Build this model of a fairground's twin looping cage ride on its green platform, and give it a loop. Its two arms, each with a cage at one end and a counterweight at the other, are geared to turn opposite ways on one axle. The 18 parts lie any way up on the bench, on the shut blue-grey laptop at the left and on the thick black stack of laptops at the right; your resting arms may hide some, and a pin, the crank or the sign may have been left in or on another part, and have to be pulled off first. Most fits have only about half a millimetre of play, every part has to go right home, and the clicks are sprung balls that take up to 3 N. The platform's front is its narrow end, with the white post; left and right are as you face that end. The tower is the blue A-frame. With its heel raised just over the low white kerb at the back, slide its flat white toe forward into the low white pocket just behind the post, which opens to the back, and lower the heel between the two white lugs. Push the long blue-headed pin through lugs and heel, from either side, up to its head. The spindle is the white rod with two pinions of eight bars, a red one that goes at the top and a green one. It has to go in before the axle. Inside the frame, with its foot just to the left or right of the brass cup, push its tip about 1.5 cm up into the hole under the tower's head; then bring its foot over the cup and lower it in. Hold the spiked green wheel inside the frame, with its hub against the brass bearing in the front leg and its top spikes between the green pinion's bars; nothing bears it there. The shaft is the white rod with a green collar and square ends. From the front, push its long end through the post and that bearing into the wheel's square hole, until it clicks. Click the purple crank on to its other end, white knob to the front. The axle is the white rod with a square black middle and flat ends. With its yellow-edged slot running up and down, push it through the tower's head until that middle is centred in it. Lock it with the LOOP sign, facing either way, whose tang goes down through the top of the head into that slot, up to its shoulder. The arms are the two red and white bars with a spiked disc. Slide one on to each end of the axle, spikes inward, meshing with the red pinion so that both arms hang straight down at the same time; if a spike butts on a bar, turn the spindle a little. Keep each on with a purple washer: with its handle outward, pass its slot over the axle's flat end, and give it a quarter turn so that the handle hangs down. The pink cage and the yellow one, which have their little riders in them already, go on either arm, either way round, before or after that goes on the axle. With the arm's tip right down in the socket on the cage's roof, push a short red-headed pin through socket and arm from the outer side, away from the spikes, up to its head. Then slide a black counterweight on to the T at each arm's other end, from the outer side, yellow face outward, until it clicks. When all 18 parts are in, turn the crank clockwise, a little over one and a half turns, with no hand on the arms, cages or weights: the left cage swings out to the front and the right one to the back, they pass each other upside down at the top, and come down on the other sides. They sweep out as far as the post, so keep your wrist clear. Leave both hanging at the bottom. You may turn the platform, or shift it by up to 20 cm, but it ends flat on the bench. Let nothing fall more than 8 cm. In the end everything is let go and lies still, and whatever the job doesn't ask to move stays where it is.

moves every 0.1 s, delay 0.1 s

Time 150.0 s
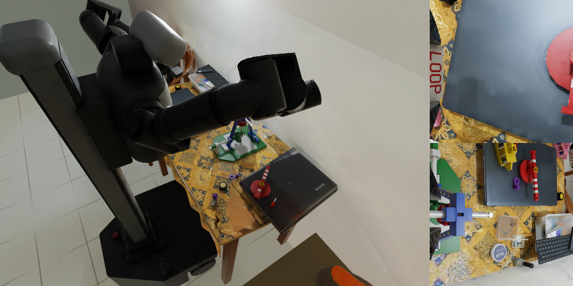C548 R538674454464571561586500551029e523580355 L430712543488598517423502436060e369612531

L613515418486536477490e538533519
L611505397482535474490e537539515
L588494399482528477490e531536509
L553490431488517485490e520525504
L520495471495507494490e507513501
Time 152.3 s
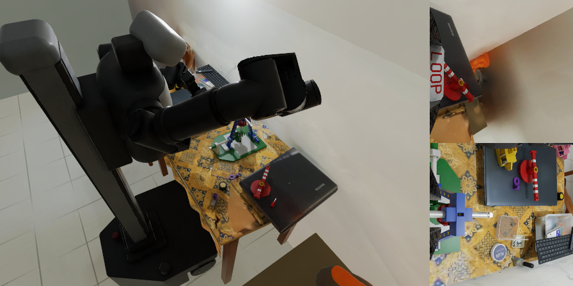C548 R538674454464571561586500551029e523580354 L504680441559524423422539452060e384664521

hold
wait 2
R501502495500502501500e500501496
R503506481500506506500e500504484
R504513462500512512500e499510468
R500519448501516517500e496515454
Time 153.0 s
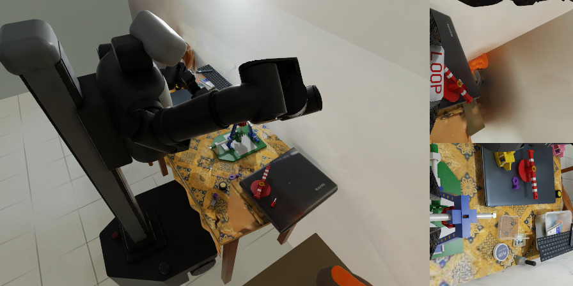C548 R538675449464569563589505545029e522581349 L504680441559524423422539451060e384665520

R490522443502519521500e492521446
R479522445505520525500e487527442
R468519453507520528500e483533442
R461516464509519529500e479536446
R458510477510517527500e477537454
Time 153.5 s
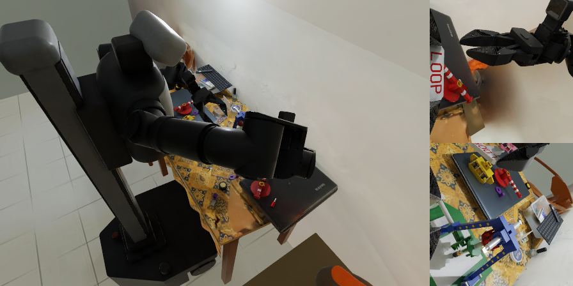C548 R528686422464544582588546514029e516595322 L504679441559524423422539451060e384665520

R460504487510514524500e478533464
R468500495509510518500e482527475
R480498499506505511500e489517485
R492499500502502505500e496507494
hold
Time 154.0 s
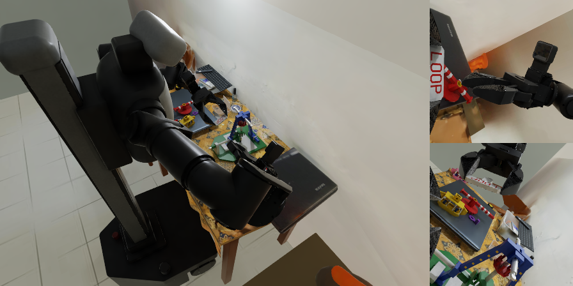C548 R515687419468524592574566508029e508607308 L504679441559524423422539451060e384665520

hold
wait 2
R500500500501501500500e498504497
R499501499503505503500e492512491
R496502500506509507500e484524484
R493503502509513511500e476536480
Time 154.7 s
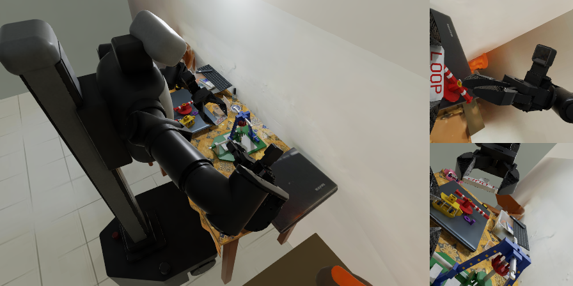C548 R514687419474519595571570506029e503614305 L504679441559524423422539451060e384665520

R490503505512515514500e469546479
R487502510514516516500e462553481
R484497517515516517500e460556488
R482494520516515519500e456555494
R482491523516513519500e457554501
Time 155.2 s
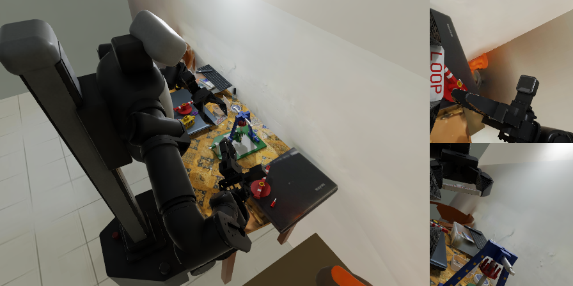C548 R508687424497494600553584507029e488635298 L504679441559524423422539451060e384665520

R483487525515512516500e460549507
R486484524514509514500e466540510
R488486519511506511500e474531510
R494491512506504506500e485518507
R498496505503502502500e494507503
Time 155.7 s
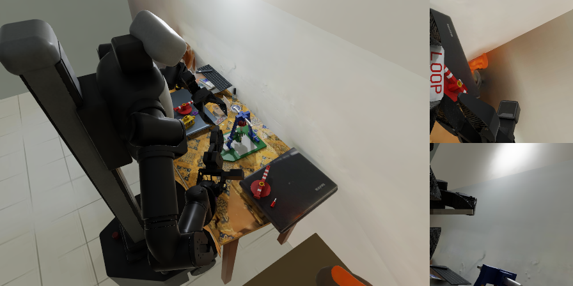C548 R501681435518473595532593520029e471656301 L504679441559524423422539451060e384665520

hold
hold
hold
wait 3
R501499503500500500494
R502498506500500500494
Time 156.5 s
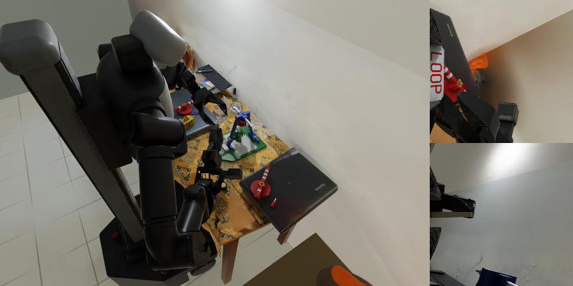C548 R501681436519472594532592521029e470658302 L504679441559524423422539451060e384665520

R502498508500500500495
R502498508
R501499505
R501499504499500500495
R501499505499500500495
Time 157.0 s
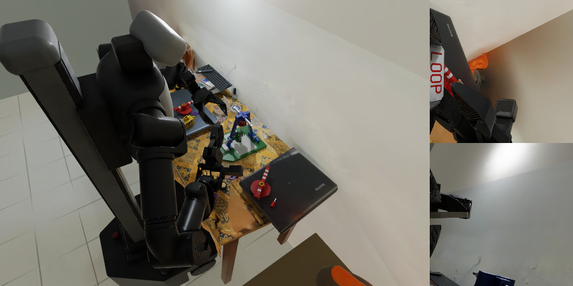C548 R502680439519473594532592520023e470660303 L504679441559524423422539451060e384665520

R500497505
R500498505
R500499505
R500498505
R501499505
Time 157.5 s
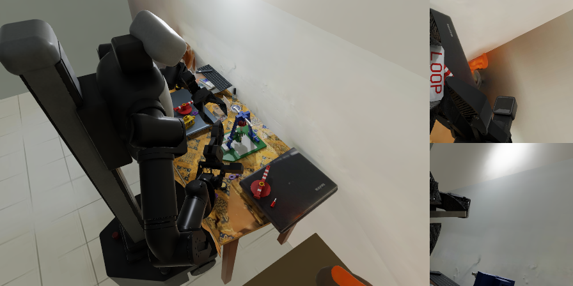C548 R503679441519472594532592520020e470661304 L504679441559524423422539451060e384665520

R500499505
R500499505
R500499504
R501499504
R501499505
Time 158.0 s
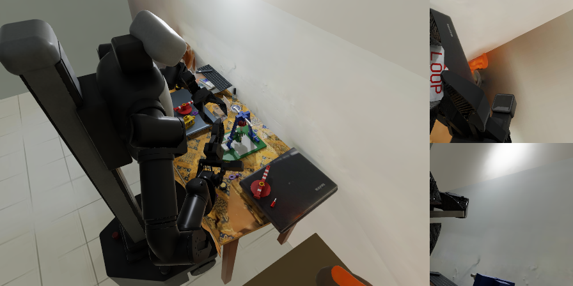C548 R503678443519472594532592521020e470663305 L504679441559524423422539451060e384665520

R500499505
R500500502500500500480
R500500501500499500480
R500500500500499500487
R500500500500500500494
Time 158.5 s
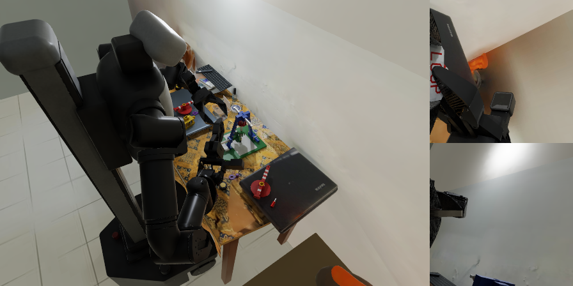C548 R503678445519472594532592521007e470664306 L504679441559524423422539451060e384665520

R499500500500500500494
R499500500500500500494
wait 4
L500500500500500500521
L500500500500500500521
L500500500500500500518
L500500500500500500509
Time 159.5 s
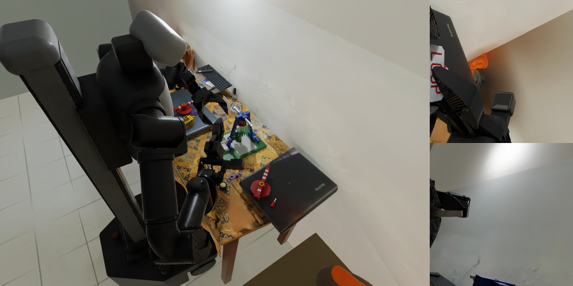C548 R503678445519472594532592521007e470664306 L504679441559524423422539451074e384665520

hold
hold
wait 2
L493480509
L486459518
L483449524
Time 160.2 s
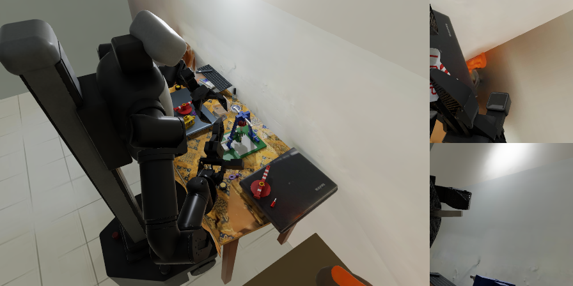C548 R503678445519472594532592521007e470664306 L502671444559523423421538451079e382660523

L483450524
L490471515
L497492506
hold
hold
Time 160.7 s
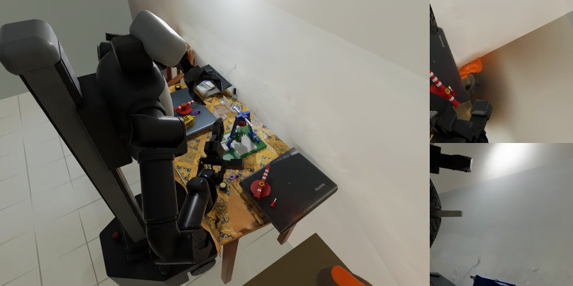C548 R503678445519472594532592521007e470664306 L497659450559524423422539451079e377647529

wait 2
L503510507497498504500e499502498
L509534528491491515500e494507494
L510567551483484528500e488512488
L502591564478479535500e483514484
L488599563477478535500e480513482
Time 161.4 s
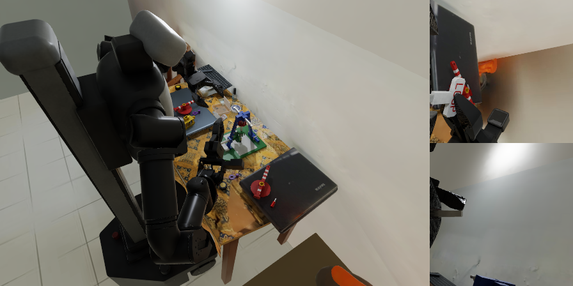C548 R503678445519472594532592521007e470664306 L500681467565529429426500433079e374649526

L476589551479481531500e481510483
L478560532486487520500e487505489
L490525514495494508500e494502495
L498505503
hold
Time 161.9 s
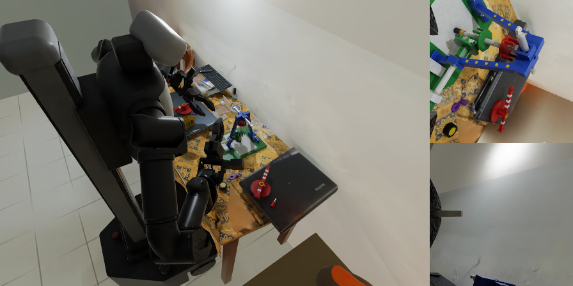C548 R503678445519472594532592521007e470664306 L493706481568535435445466424079e368652521

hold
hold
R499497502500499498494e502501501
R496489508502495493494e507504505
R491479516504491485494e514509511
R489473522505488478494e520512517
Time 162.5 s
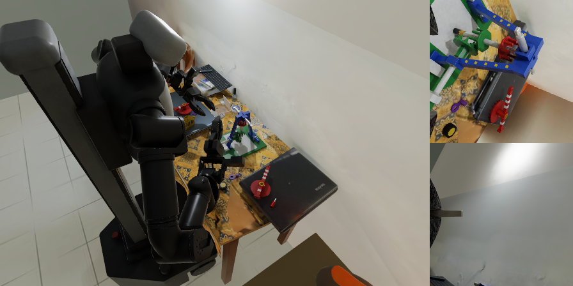C548 R500674448508469595540588526007e474666309 L493706481568535435445466424079e368652521

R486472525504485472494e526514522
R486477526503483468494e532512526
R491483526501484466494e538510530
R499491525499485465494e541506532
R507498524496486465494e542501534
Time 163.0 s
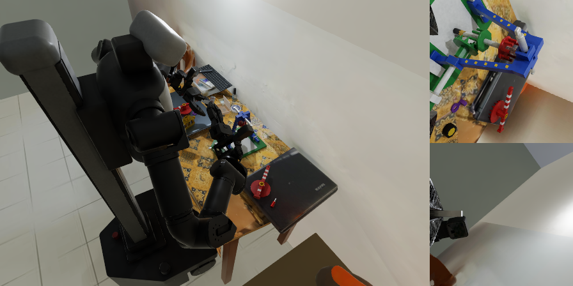C548 R491667460462475589570556545007e488670321 L493706481568535435445466424079e368652521

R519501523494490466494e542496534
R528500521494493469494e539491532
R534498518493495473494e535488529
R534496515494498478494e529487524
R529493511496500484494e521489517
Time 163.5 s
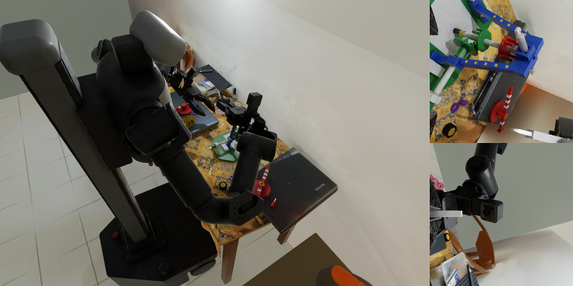C548 R503669470447511584584523550007e505668335 L493706481568535435445466424079e368652521

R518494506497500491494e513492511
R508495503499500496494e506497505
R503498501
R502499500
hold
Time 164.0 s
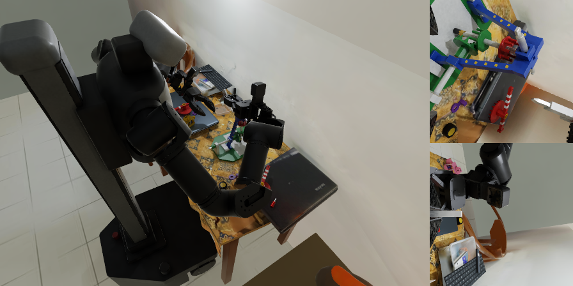C548 R508668471448518584585517549007e511664340 L493706481568535435445466424079e368652521

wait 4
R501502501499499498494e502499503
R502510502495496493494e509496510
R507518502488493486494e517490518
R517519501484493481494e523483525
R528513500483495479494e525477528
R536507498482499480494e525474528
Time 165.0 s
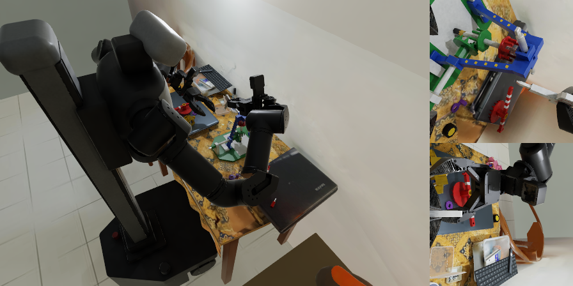C548 R513676471448544573584509554007e516660346 L493706481568535435445466424079e368652521

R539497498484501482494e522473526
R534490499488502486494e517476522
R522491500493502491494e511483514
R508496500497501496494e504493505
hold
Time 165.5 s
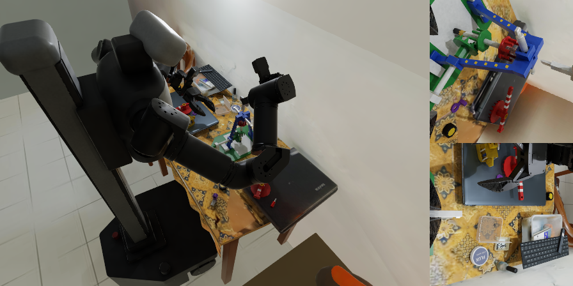C548 R529675469464570561586499551007e525650356 L493706481568535435445466424079e368652521

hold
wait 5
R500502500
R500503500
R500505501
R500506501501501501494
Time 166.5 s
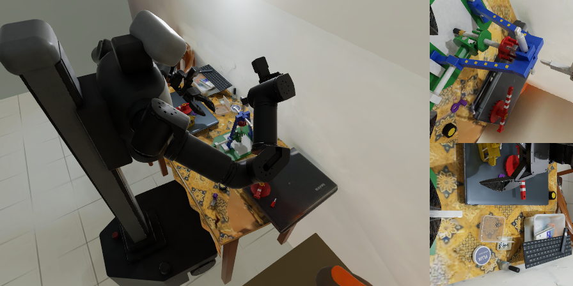C548 R529676470464571561586499551007e525650357 L493706481568535435445466424079e368652521

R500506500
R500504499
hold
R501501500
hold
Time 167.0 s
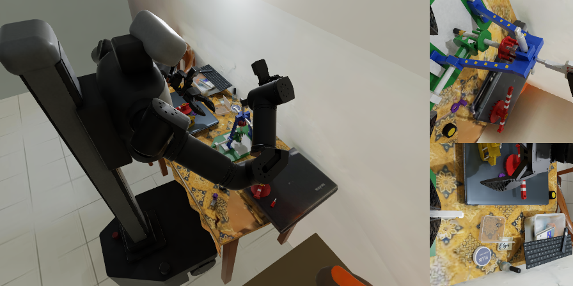C548 R528678470464570562586500551007e524651356 L493706481568535435445466424079e368652521

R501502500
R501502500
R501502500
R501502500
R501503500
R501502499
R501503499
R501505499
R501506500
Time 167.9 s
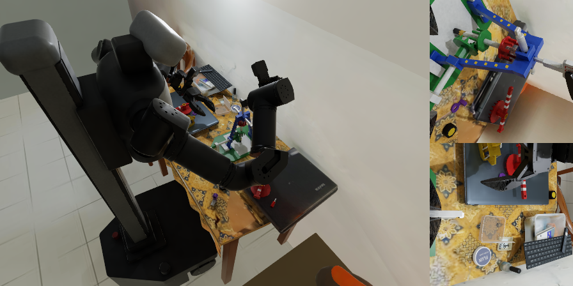C548 R528679470464570562586499551007e524652356 L493706481568535435445466424079e368652521

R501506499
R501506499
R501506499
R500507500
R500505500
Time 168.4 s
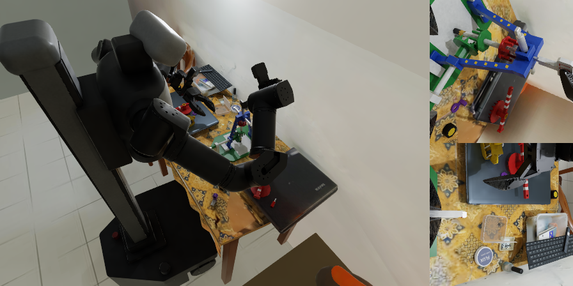C548 R529681470464570562586499550007e523653355 L493706481568535435445466424079e368652521

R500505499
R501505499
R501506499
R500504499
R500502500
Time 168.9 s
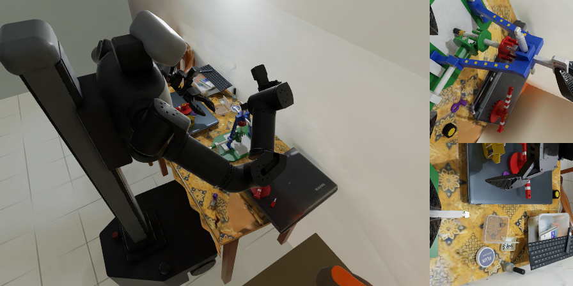C548 R529683470464570562586500551007e523654355 L493706481568535435445466424079e368652521

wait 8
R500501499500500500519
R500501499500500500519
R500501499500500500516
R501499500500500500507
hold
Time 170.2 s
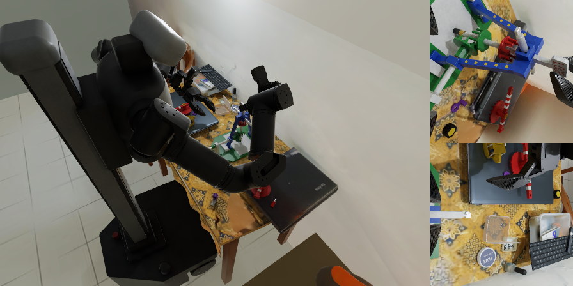C548 R529684470464570562587500550024e523653355 L493706481568535435445466424079e368652521

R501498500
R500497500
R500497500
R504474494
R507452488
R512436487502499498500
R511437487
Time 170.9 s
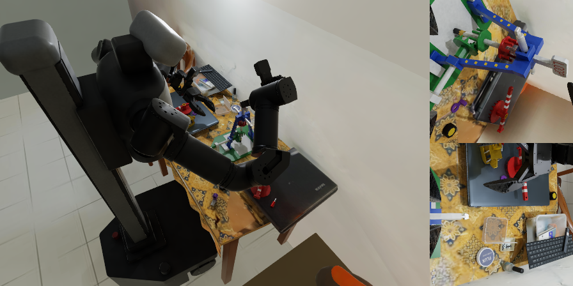C548 R531671465463570561586501551024e525649354 L493706481568535435445466424079e368652521

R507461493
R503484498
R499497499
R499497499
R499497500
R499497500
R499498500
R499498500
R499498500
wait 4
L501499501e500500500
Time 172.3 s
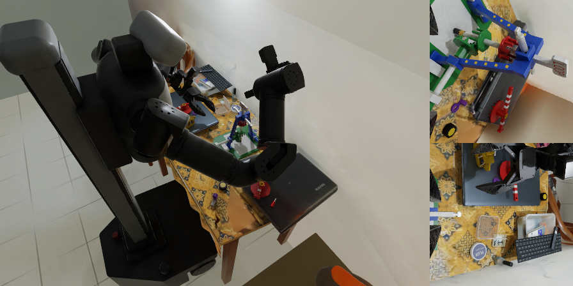C548 R532661463464570562586500551025e527643354 L493706481568535435445466424079e368652521

L502497502503502497500e501499501
L503493503507505493500e502498503
L503490504510507491500e503496504
L503488504512509489500e504495506
L502485503515512487500e505494507
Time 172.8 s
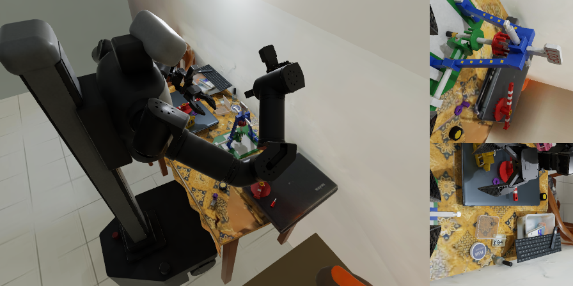C548 R532661463464570562586500551025e527643354 L493703482566535434434484426079e369651522

L498487501518515486500e506493508
L494488499521518485500e506492508
L490492498523521486500e507492509
L485497498524524487500e508491509
L480503500526525488500e508490509
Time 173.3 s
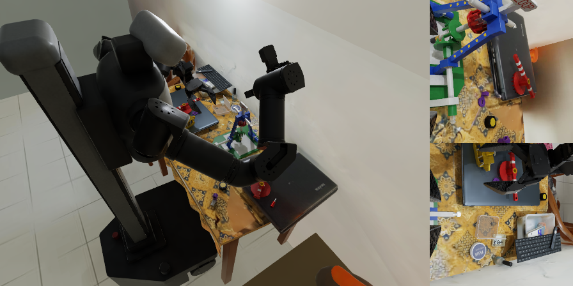C548 R532661463464570562586500551025e527643354 L490699480553545428416523452079e371648525

L475511504527526490500e507489509
L471517509529528492500e507489509
L469522518530528494500e507489508
L467525525530527497500e506489508
L467526534530526499500e506488507
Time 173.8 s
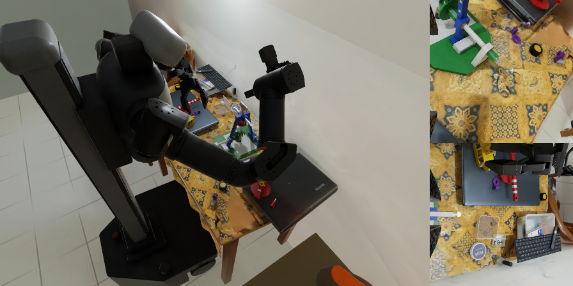C548 R532661463464570562586500551025e527643354 L472709486524578442413544522079e374642530

L469523541529525500500e506488507
L472520547528522502500e505489506
L475517549527519503500e504490505
L479512548524517503500e504491504
L483506544520515503500e503492504
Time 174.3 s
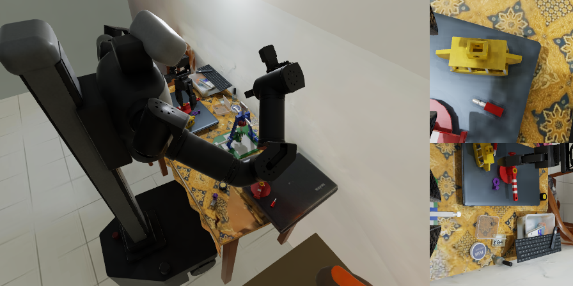C548 R532661463464570562586500551025e527643354 L457720509505598481431517571079e377638532

L487502539517511503500e503493503
L491501530513507503500e502495502
L496500518507504501500e502497502
L499499507503502500500e501498501
L499499503
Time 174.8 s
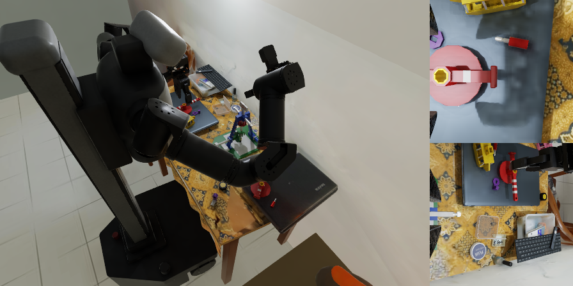C548 R532661463464570562586500551025e527643354 L454720522500600500440501580079e377636533

hold
hold
hold
hold
L499502501500500501461
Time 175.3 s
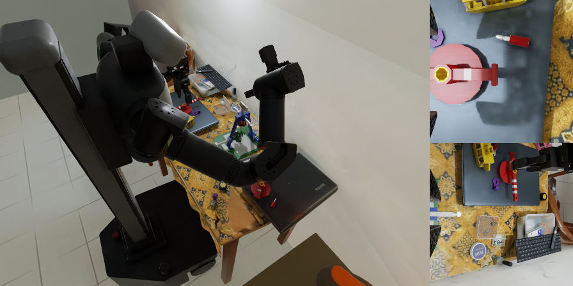C548 R532661463464570562586500551025e527643354 L453720522500600500440500580079e377636533

L499504501499499501461
L500504501499499500467
L500504501500500500485
L500504500500500500495
L501504499
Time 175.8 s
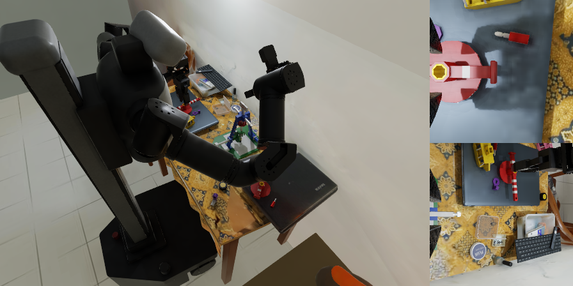C548 R532661463464570562586500551025e527643354 L453722522499600500440500580041e378636533

L501504499499500499495
L501504499
L500505500
L500505500
L501504500
